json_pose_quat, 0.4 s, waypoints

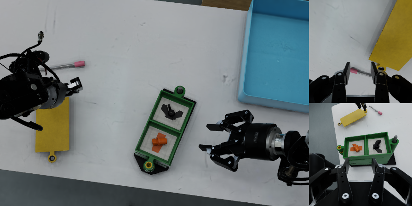R 314 -111 218, 8 72 -68, 94 -29 -19, 52. L 414 264 101, 29 -9 -95, -45 87 -22, 44. Camera 174 -2 1019, 25 3 -97, 11 -99 0
{"right": {"position": [0.314, -0.111, 0.218], "rotation": [0.301, -0.759, -0.516, -0.259], "gripper": 0.052}, "left": {"position": [0.414, 0.264, 0.101], "rotation": [0.131, -0.246, 0.957, -0.080], "gripper": 0.044}}

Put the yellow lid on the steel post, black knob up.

{"right": {"rotation": [0.301, -0.759, -0.516, -0.260]}, "left": {"position": [0.445, 0.337, 0.055], "rotation": [0.173, -0.087, 0.981, 0.016], "gripper": 0.045}}
